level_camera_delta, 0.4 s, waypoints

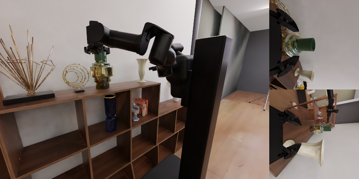R 168 75 1182, -94 21 -27, -28 -1 96, 83. L -260 -63 848, -21 17 96, 98 0 21, 105. Camera 614, 0 24 97, 100 0 0

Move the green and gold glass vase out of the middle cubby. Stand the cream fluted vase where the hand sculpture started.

R520480581499521504501 L500500500500500500499
